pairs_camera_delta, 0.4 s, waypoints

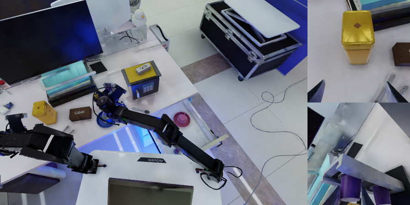R -260 -71 916, -26 -68 69, 61 44 66, 26. L -577 119 767, -16 -31 94, 98 -16 11, 79. Camera 873, 2 -50 -87

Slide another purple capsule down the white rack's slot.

R: position x=-1 y=+12 z=+21 rotation rx=+0.1 ry=-0.1 rz=-0.3 grip=-14 | L: position x=+0 y=+0 z=+0 rotation rx=+0.0 ry=+0.1 rz=+0.0 grip=+1
